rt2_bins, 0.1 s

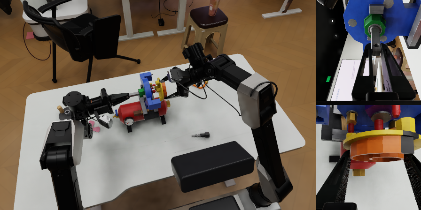R 436 -59 169, 23 76 -61, 94 -2 33, 65. L 441 95 172, 6 -100 3, 1 -3 -100, 11. Camera -51 109 805, 55 -16 -82, -27 -96 0

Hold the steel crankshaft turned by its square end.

0 128 128 128 129 128 129 190 128 128 128 128 128 128 255
